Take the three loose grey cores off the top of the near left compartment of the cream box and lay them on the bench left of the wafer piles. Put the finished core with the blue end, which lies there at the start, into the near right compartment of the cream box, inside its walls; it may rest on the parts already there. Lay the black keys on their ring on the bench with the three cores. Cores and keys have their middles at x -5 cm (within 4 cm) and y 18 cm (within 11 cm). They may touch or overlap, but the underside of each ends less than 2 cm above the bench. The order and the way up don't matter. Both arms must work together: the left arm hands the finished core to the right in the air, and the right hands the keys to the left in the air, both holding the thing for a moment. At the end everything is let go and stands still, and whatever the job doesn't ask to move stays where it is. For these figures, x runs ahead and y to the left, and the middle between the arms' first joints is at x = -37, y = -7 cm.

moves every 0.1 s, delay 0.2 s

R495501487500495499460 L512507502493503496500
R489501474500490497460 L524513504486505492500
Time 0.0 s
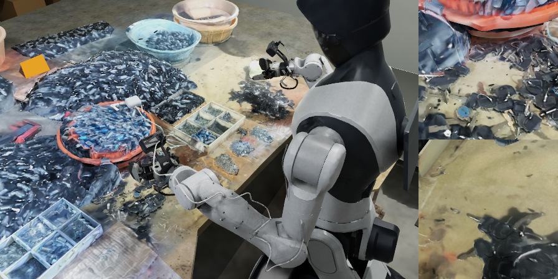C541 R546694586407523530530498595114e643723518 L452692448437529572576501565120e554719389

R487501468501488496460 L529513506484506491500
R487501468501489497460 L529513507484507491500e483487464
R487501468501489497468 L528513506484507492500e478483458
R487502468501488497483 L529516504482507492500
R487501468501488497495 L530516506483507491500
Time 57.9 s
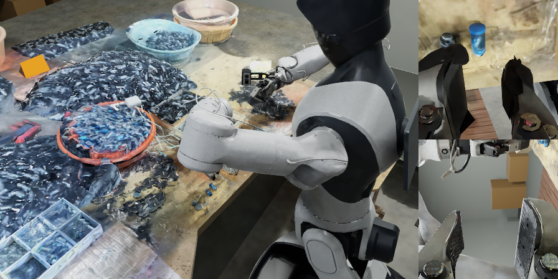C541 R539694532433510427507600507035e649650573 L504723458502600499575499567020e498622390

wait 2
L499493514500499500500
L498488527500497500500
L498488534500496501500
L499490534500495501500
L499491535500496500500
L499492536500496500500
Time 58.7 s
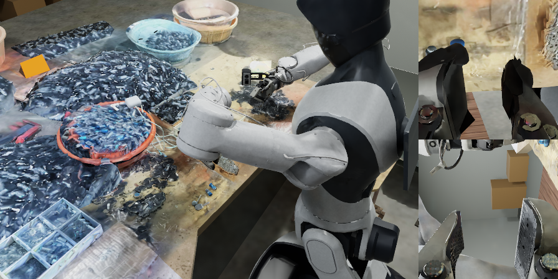C541 R539694532433510427507600507035e649650573 L503719470501600498570500571020e498621400

L499494536500496500500
L499495535501496500500e507494534
L499497535501495500500e509494534
L495497535500496501500
L496498533500496501500
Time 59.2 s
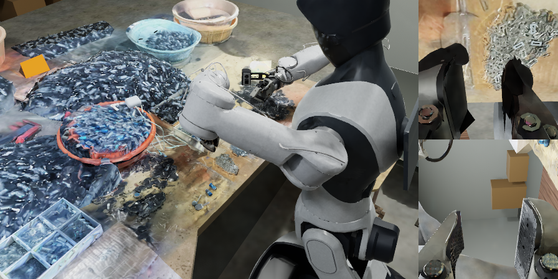C541 R539694532433510427507600507035e649650573 L503715490502600499564500577020e500620417

L499499528500496500500
L500500522
L500500512e509494515
L500500510500499500500e510492514
L496500510
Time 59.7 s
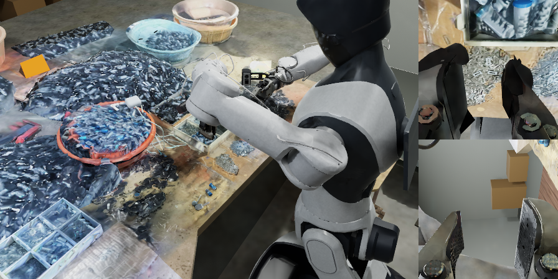C541 R539694532433510427507600507035e649650573 L503715501503600499560499580020e503620428

L497500511500498501500
L499501509
L500501507e508495511
L501501507e510493511
L496500507500499501500
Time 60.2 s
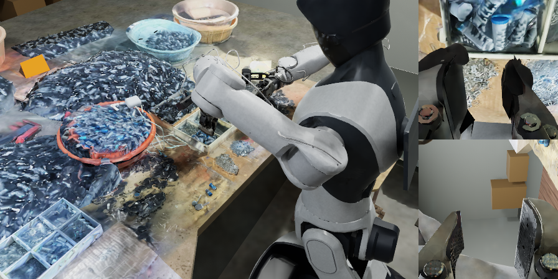C541 R539694532433510427507600507035e649650573 L503715505503600499558499581020e506619434

L497500507
L499501504
Le505496504
Le505496503
L497500500
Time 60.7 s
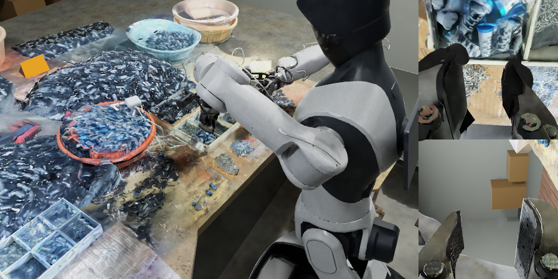C541 R539694532433510427507600507035e649650573 L502715508503600499557499582020e509618437

hold
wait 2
L499512500
L499525500
L501527498
L502521498
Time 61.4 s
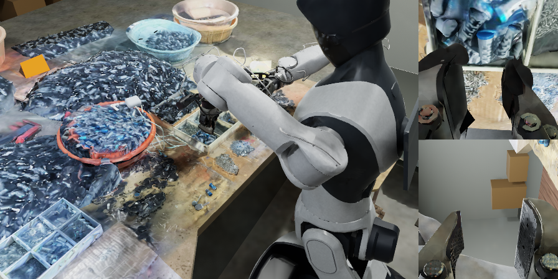C541 R539694532433510427507600507035e649650573 L501719508501600499558500582020e509618438

L501513499
L501510499e504500505
L501506500e505497506
L498503499
L499501500500501501479
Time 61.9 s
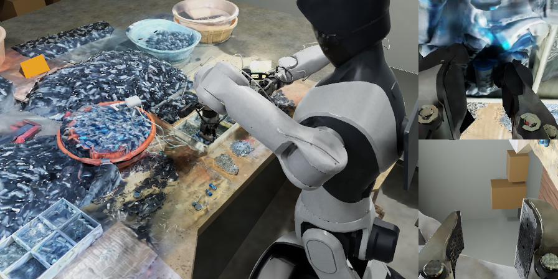C541 R539694532433510427507600507035e649650573 L502725508503600499558500582020e509622440

L500501500500501500479
L500501500500501500489
L499501499500500500489
L499501499500500500489
L499495499
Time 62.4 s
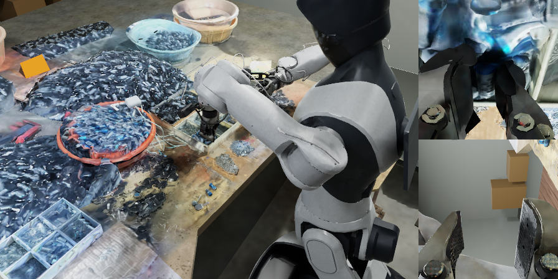C541 R539694532433510427507600507035e649650573 L502726508502600499558500581011e510620440

L499489499
L499474499
L500463499
L499474501
L499491501
hold
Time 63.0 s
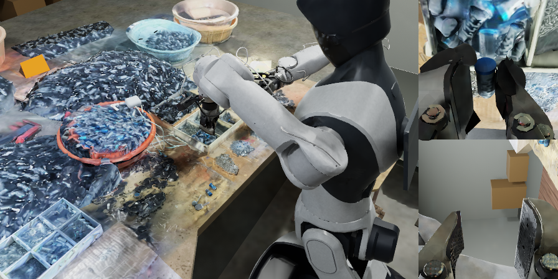C541 R539694532433510427507600507035e649650573 L501714508502600499558499581011e511616438

hold
L502501485
L504501470499502500490
L505501464
L504502465500503500490
L505505464
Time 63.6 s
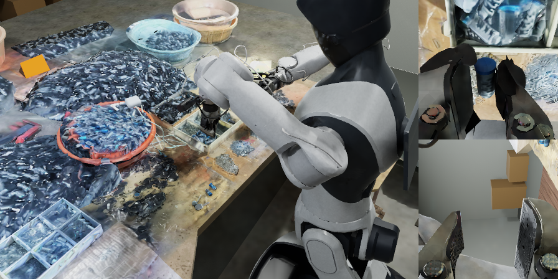C541 R539694532433510427507600507035e649650573 L503715497502600499560500580011e509612430

L505507465500502500490
L505509465500503500490e498491477
L505511466e499492478
L505513466499502500490
L505516467499502499490
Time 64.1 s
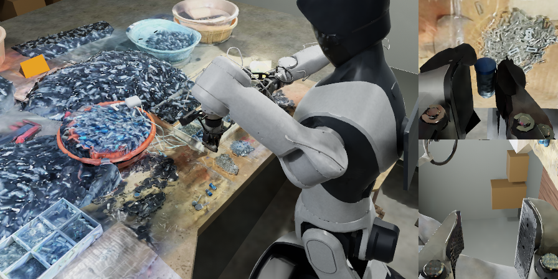C541 R539694532433510427507600507035e649650573 L505719482501600499563500577011e507609419

L504519470500502499490
L504521471500502500490
L506524472500503499490
L506527474499503499490
L504522482
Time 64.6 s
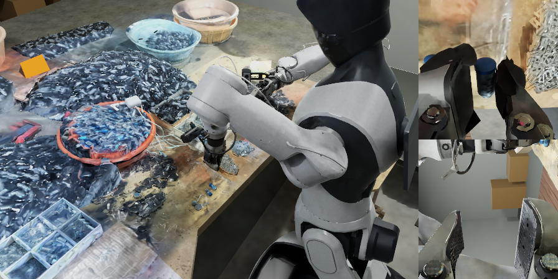C541 R539694532433510427507600507035e649650573 L506729466501600499567500574011e504610410

L504515490
L502509497
L502506498
L501504499500500499514
L500502500500500500510
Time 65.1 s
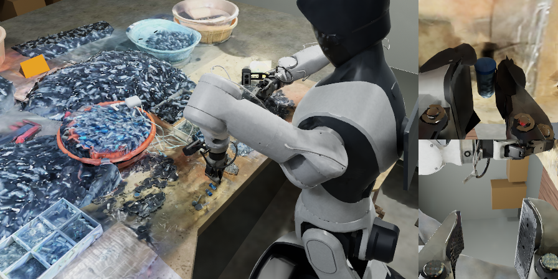C541 R539694532433510427507600507035e649650573 L508735463501600498568500574011e502613409

L500501499500500500507
hold
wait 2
L501494499
L501488500
L495473499
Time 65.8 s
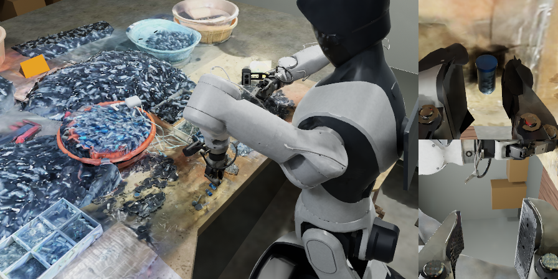C541 R539694532433510427507600507035e649650573 L508735462502600498568500574020e503612408

L492461497
L483461496
L478466494e509489474
L475468493e507493475
L476468495
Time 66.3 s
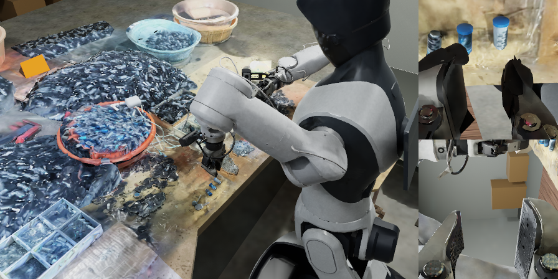C541 R539694532433510427507600507035e649650573 L503719459502600497568501573020e507605401

L485480498
L493493501
hold
hold
hold
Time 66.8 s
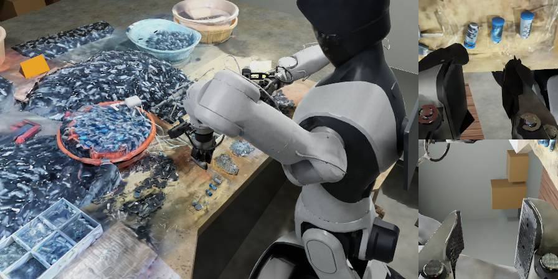C541 R539694532433510427507600507035e649650573 L497711458502600498568500574020e509603395

hold
hold
hold
hold
hold
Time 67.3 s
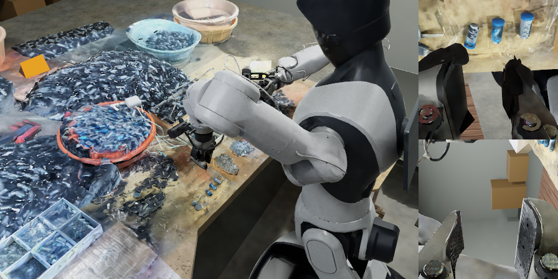C541 R539694532433510427507600507035e649650573 L496711458502600498568500574020e509603395

hold
hold
hold
hold
hold
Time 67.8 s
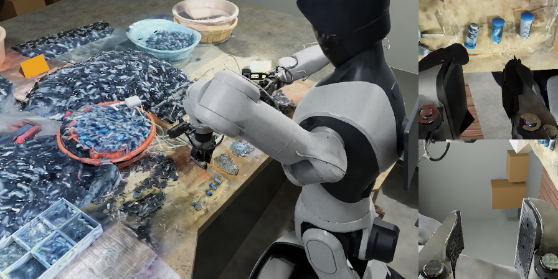C541 R539694532433510427507600507035e649650573 L496711458502600498568500574020e509603395

done
